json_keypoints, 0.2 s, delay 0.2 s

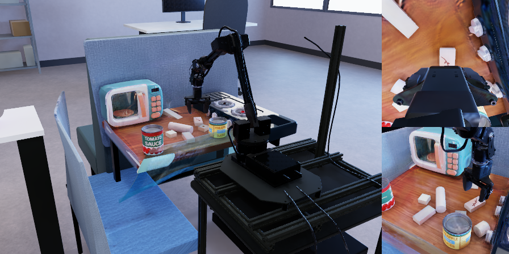R 378 -48 55, 0 0 -100, -39 -92 -1, 50. Camera -681 590 503, 80 -46 -39, -50 -87 0
{"arm": {"points": [377.2, -48.4, 174.5, 391.1, -15.7, 54.7, 363.9, -80.0, 54.3]}}

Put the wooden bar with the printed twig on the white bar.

{"arm": {"points": [376.4, -50.4, 168.1, 390.3, -17.6, 48.3, 362.6, -81.6, 47.9]}}
